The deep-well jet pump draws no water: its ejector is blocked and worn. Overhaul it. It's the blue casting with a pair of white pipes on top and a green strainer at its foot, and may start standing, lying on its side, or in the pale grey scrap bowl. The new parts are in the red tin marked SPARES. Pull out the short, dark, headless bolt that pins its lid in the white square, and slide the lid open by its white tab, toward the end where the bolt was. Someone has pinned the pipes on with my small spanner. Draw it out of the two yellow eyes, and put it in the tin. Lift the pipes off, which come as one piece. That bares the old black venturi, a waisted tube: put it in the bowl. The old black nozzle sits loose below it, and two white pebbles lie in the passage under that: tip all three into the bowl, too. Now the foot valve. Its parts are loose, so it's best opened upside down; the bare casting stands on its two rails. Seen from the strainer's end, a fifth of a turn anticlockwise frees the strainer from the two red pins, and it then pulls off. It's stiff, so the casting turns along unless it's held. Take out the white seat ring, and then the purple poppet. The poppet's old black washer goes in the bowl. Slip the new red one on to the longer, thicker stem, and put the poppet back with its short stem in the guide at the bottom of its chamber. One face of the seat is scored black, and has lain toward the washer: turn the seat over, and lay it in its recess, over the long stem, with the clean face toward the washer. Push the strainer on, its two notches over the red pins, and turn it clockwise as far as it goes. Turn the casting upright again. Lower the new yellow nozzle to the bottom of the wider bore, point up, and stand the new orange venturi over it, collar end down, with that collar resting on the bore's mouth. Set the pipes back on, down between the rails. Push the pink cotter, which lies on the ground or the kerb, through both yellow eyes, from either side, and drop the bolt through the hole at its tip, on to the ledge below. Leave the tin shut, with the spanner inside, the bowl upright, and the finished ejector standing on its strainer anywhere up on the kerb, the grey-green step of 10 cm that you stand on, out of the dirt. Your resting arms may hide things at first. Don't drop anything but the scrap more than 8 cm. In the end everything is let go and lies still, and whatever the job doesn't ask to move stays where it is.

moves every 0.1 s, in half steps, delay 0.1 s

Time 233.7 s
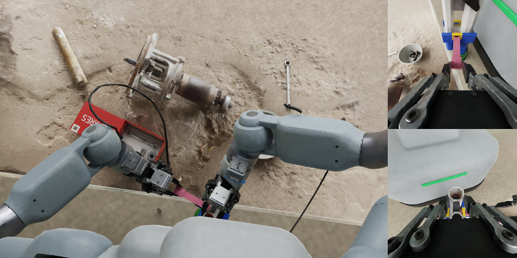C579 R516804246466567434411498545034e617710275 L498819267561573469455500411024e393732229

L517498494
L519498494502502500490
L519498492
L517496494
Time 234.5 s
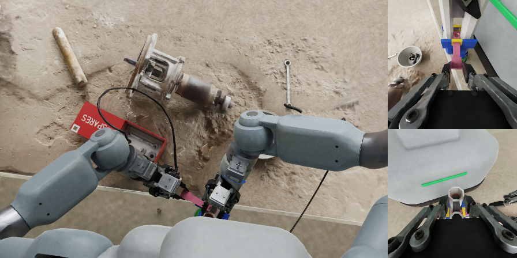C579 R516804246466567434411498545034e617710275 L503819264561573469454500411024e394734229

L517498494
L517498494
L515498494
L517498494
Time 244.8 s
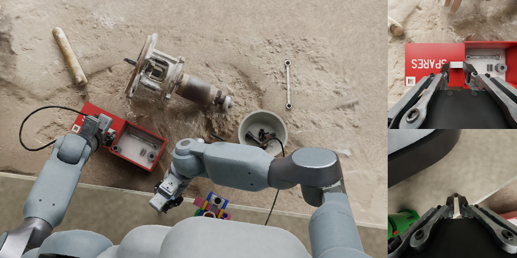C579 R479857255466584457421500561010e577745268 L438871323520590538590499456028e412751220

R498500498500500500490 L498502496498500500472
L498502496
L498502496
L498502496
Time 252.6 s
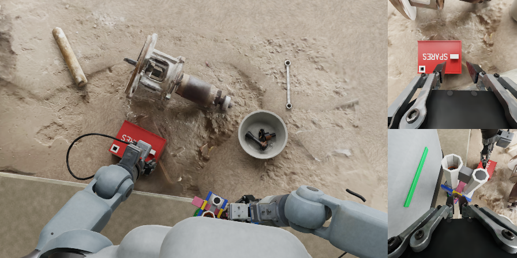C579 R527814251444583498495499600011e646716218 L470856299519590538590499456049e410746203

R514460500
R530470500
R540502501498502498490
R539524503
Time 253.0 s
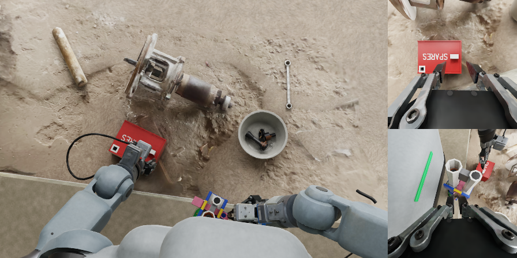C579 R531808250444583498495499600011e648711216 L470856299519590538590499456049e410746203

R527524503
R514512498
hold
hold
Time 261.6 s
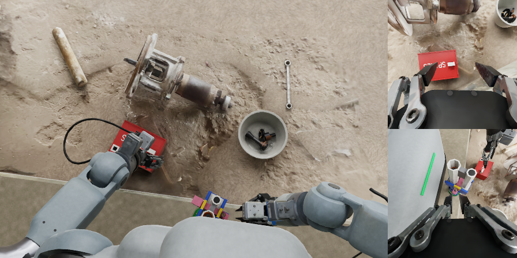C579 R535803251445583497495500600017e650705214 L475845305530589534582494443088e403742213

L556390578505536489500
L561398583505536491500
L557406588503536496500e473430656
L555414600504534500500e494426666
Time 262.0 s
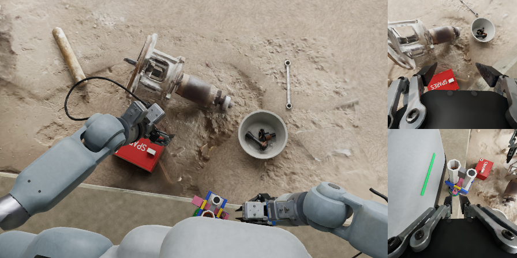C579 R535803251445583497495500600017e650705214 L487825320544586525565489425089e395732238

L552422609504532501500
L550434615505530505500
L549444621503528510500
L550454625504528514500
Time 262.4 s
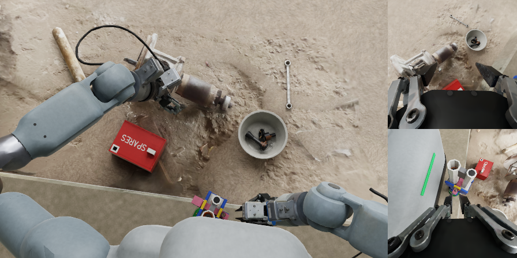C579 R535803251445583497495500600017e650705214 L497811337548586517549490413089e397721265

L547462633506526515500
L545470634504522518500
L543476634504520518500
L543474638504520518500
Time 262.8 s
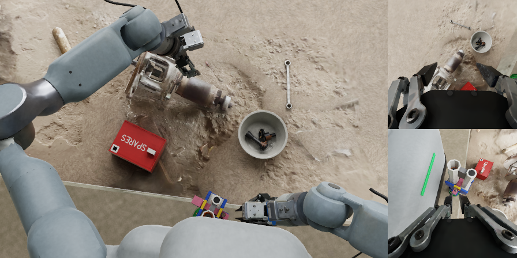C579 R535803251445583497495500600017e650705214 L510803363541591508529496404089e419711293

L537476637504518520500
L529478619504514518500
L518484601504510516500
L499494561503504510500
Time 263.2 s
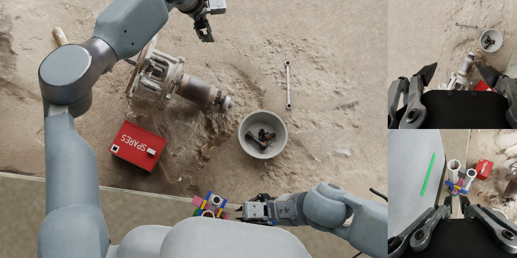C579 R535803251445583497495500600017e650705214 L520799386532595505514500401089e447703308

L491498527
L487502508
hold
hold
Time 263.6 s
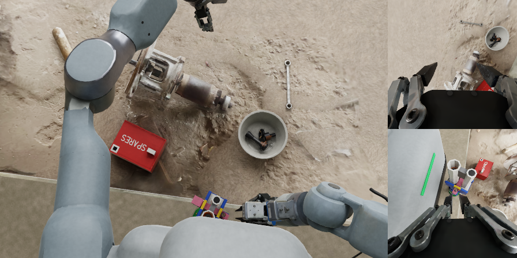C579 R535803251445583497495500600017e650705214 L519798392529596506514502401089e458701309

hold
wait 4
R530508516494508497540
R558516533487516494540
R598530559480524488540
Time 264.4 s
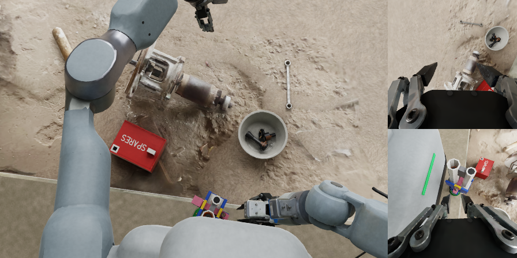C579 R538803252445583496498504600036e650704213 L519799391529596505514501401089e458701309

R613534569476528487540
R627538579478530487533
R626538575476532487520
R626538575476534489508
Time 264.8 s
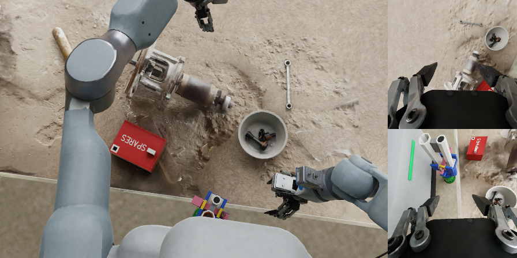C579 R559809263450586491517521596085e651701214 L520799391529596505514501401089e458701309

R624538575479534491500
R626538575481534494500
R624536573481536496500
R626536573484538500500
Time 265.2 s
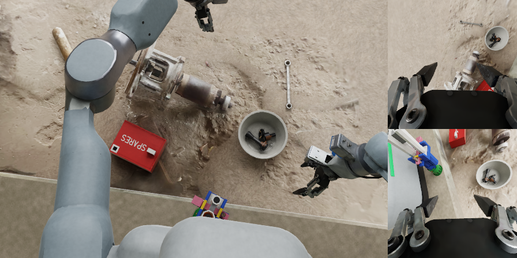C579 R582815277450586488539534585090e651702217 L520799391529596505514501401089e458701309

R626536571486538502500
R630538571488540503500e485538522
R628538571489542505500e481544528
R627540567489544507500
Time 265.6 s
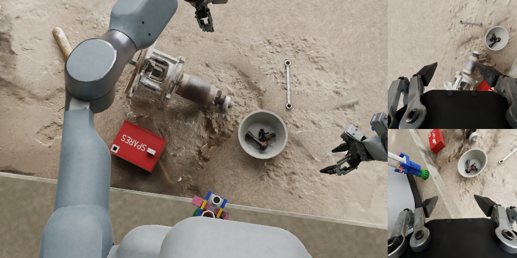C579 R604821291445583493558544569090e648708222 L520799391529596505514502401089e458701309

R629540567489544507500
R612532559493538505500
R597526549494532503500
R556516525496518502500
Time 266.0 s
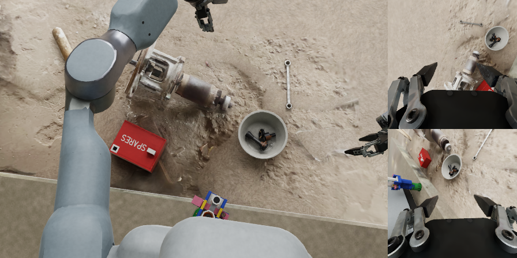C579 R625827303439579504570552549090e643716231 L520799391529596505514501401089e458701309

R525508509498508500500
R506502499
hold
hold
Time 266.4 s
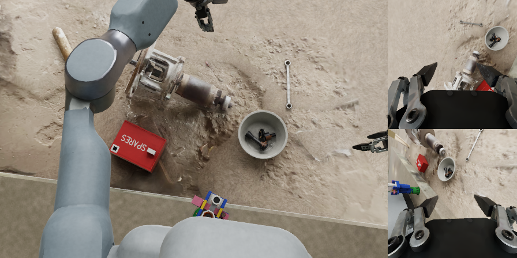C579 R630829305439579506572553544090e641719235 L520799391529596505514501401089e456701309

L491502479510512497460
L485504460519526494460
L477510428527542491460
L491508408533552488470
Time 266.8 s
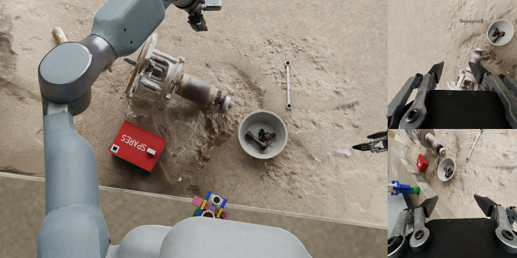C579 R630829305439579506572553544090e641719235 L515799388532594512502512401054e443702307

L487510397535554488482
L485512397535554488491
L483516397535554488500
L480520400533552488500
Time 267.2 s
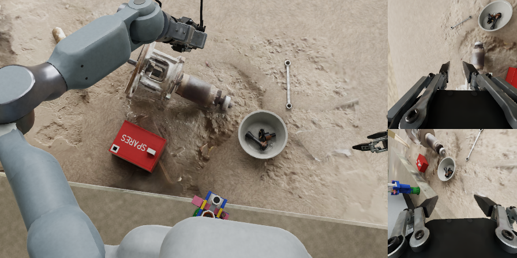C579 R630829305439579506572553544090e641719235 L511800372546586522469539413030e417702296

L478526400533552488500
L476528404535550490500e434512436
L474534402533550490500e444514438
L476536404533550488500
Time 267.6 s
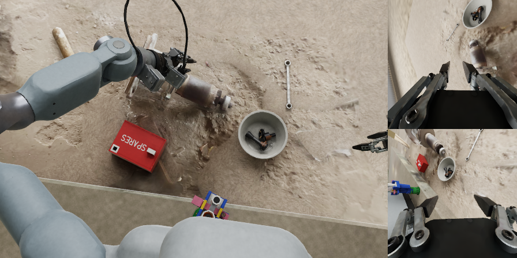C579 R630829305439579506572553544090e641719235 L506805354561576524445562445030e402703284

L471542411533548488500
L467548409533548490500
L465554412533548490500
L463558414533548490500
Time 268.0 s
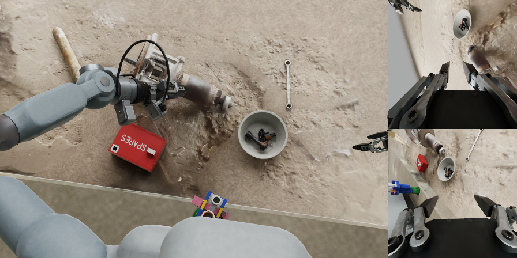C579 R630829305439579506572553544090e641719235 L503811338574565518438576481030e396705276

L461564414533546490500
L462566418533546490500e508538487
L464572418533548492500e517546494
L464574424535546490500
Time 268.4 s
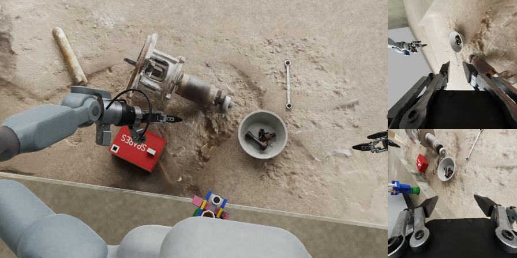C579 R630829305439579506572553544090e641719235 L496823318584555503447580529030e397711273

L464580422537546489500
L462590418535548492500
L462594418535548492500
L462594422535548492500
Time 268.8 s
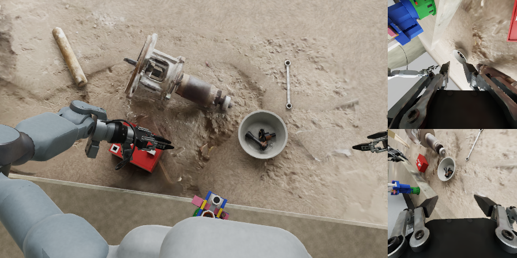C579 R630829305439579506572553544090e641719235 L491836303587549488468572561030e403721274

L458598419535548494500
L458598421537548491500
L463582432531540492500
L465570444524532497500
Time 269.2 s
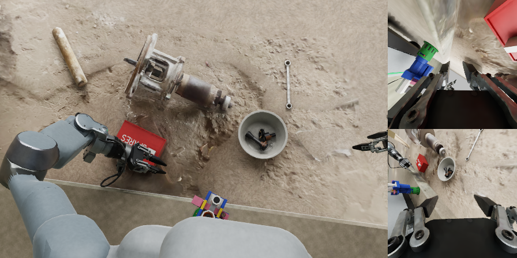C579 R630829305439579506572553544090e641719235 L485854286583547470501553585030e417736274

L475540475514516500500
L489516493
L494502503
L498498500
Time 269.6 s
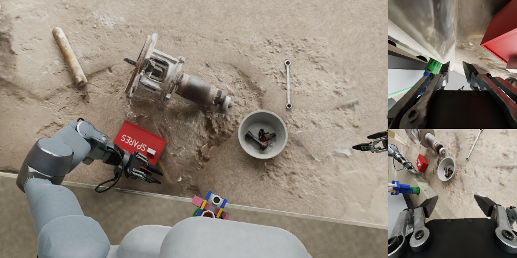C579 R630829305439579506572553544090e641719235 L481863279579549464513543589030e424743272

hold
R474516505501494492460 L501484496489490505510
R447530509504490485460 L505472495477480513510
R404542510506484483460 L511452489466470516508
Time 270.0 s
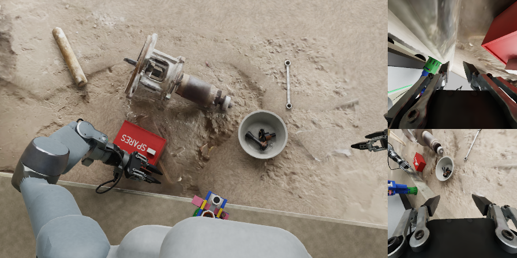C579 R628831306442582506574549546071e641719235 L480862279579551466506548587035e420740272

R387550512507482479462 L524438485458466519500
R375552515507478477474 L526432481456464519500
R373552514507478477486 L528430484458464517500
R375552513507480477500 L526434481456464519500
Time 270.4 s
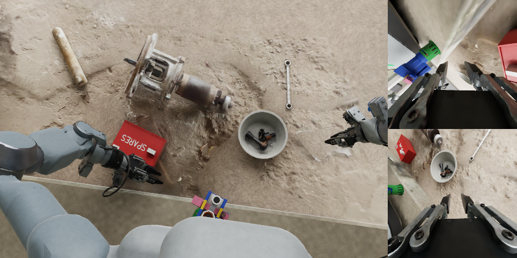C579 R608842310457590504576533556027e640722233 L482852278579555472476570567040e406727272

R378554511507480477500 L524434483456462519500
R377554513507480477500 L527432487458462519500e448450468
R379556513507480477500 L524432485458464519500e451454466
R379556513507480477500 L527430489458464519500
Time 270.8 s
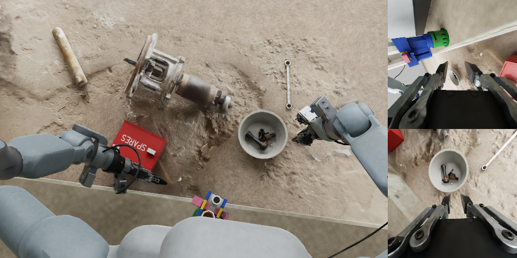C579 R585853313474596505572516567025e631729240 L485841275576560475448579532040e396716268

R385556514507480475500 L525434487458464519500
R415546514505480475500e432480617 L525432489460462519500
R439538512504484479500e431488591 L523434487460464521500
R479522511504492485500 L523434487458464521500
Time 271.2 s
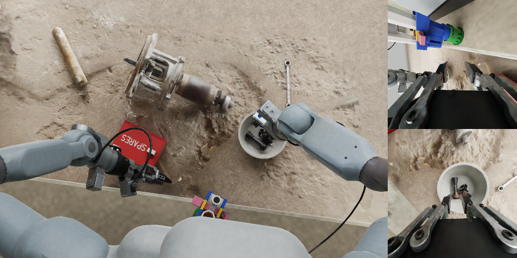C579 R563862316486599507566505575025e620730258 L488831274573565477433574495040e389708263

R498508502501496494500 L523434489460464519500
R512502501e498480520 L521436487460464521500
R506502501e497476525 L519438490458464521500
R507500507 L521434491458464521500
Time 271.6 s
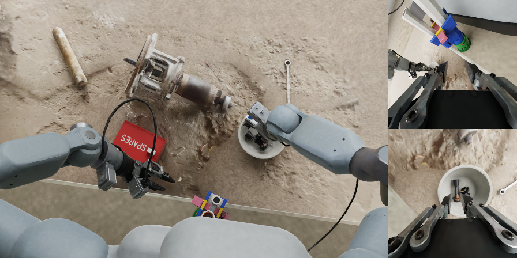C579 R560865316491599507564500577025e615728265 L491819271567570475429550450040e385701260

R506500503 L517438494460464523500
R504500501 L519438492460464521500
Re493476525 L517438492460464521500
Re491472529 L513448494466470518500
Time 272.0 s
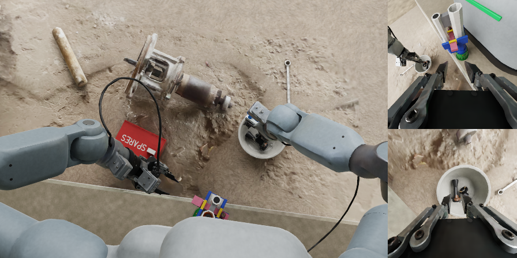C579 R560865316491599507564500577025e614726267 L494807268563572470442518421040e383696259

R507498505 L514456496474474515500
R504500503 L508476499487486510500
L504488501
L500496502
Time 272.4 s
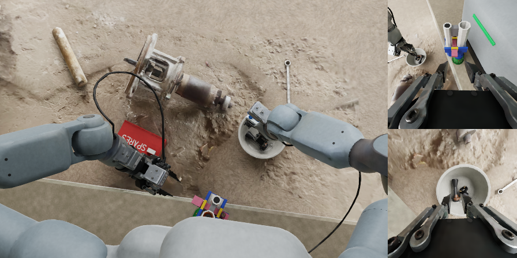C579 R561865317492599507563499577025e613724270 L496801267560573468453500412040e383694259

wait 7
R498528500
R498556502
R501578496500498500500
R508586497
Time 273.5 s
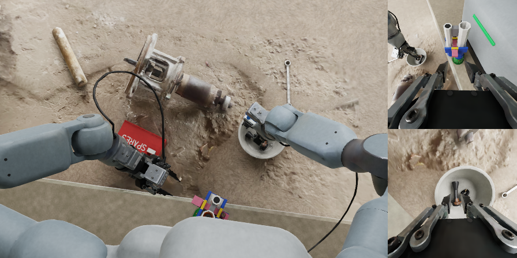C579 R559871318490599508563500578025e608727271 L496800268560573468453500412040e383694259

R510568499
R510548499
R510526503
R506516499e483504506
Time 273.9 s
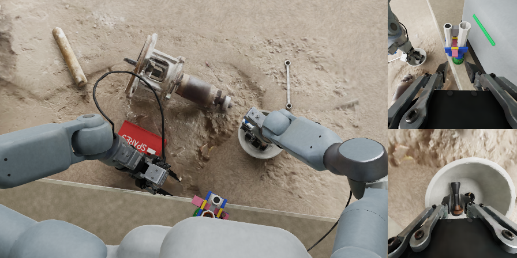C579 R560883318491599508563500578025e600734270 L496800268560573468453500412040e383694259

R504508500500500498475e491498507
R504502500500498498475
R504500501500500500484
R502500500500500500486
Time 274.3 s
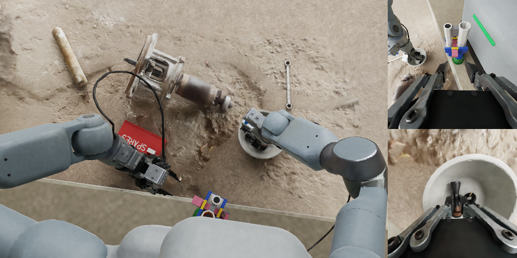C579 R560884318491599507562500578014e598735271 L496800268560573468453500412040e383694259

R504500500500500500486
R504500500500500500486
hold
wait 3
R500482500
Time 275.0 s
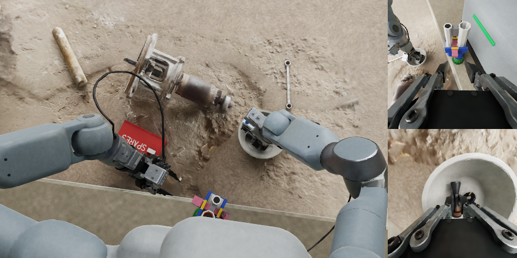C579 R560884318491599507563500578014e599734271 L496800268560573468453500412040e383694259

R498462500502500502490
R494456503514500514490
R488462499522500528490
R495474491524500531490
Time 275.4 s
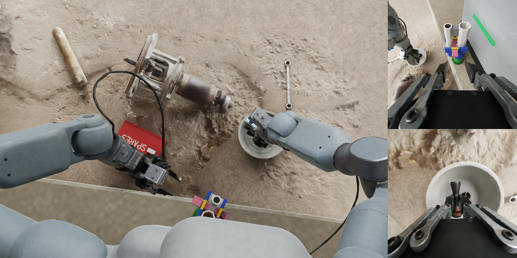C579 R561878319484598514563498578014e607731269 L496800268560573468453500412040e383694259

R493478491524500533490
R493484489524500533490
R497484492524500533490
R499486492524500533490
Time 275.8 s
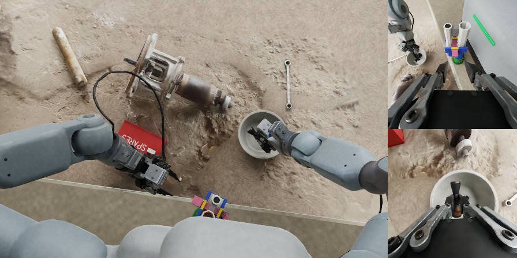C579 R559873319462587532562499578014e618730259 L496800268560573468453500412040e383694259

R507488495526502531490
R507490495526502531490
R507490493526502531490
R510492497523502527490
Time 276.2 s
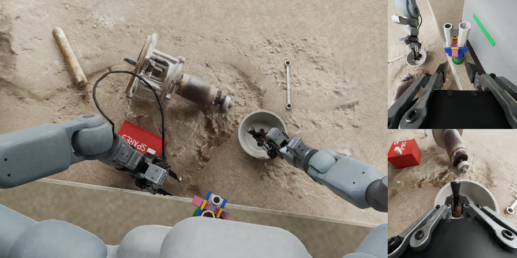C579 R558868319442566547562499578014e620736251 L496800268560573468453500412040e383694259

R510496497519502526490
R510502501512502513490e474540467
R514508500e493518477
R507500505
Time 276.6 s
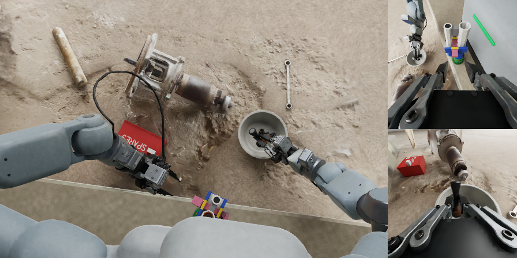C579 R558867318434552554562498578014e615744245 L496800268560573468453500412040e383694259

hold
hold
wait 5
R500506500491500489490
R502512498481500478490
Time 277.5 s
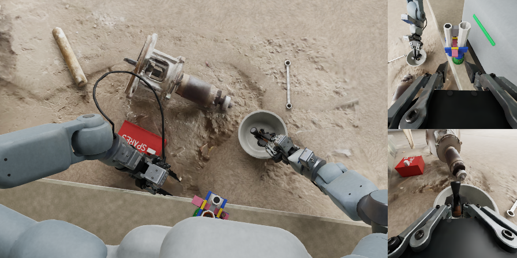C579 R559868318435554554563498577014e616743244 L496800268560573468453500412040e383694259

R494504503477498473490
R488506503474498471490
R484504504474498471490
R488506501474498469490e502476532
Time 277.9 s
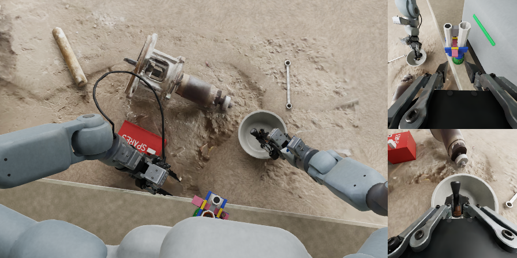C579 R561872318450575542563499577014e621736250 L496800268560573468453500412040e383694259

R490506503474498469490e490484533
R489504507476500471490
R491506511476500469490
R495510507474498469490
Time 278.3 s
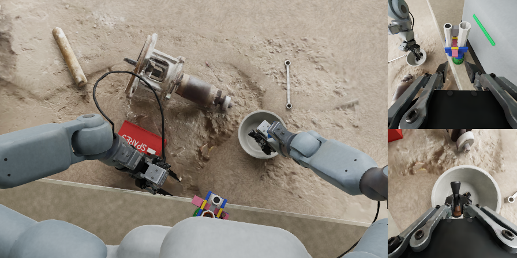C579 R561875317470592525563499578014e618733257 L496800268560573468453500412040e383694259

R495514509476498471490
R505522509478500470490
R505526507486500482490
R505528507495502493490
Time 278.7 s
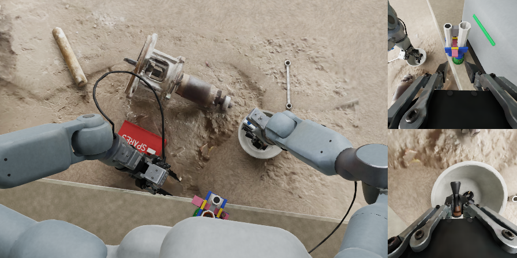C579 R559878317488599509562500579014e606734266 L496800268560573468453500412040e383694259

R516532502
R508532497
R504518500500500498514e481504506
R506506499500500498510e491498507
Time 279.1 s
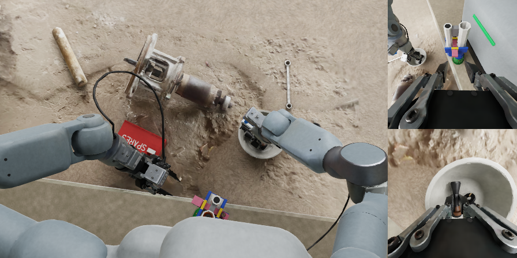C579 R559883317491599508563500578015e600737268 L496800268560573468453500412040e383694259

R506500503500498500508
R502500504
R504500503
R504500503
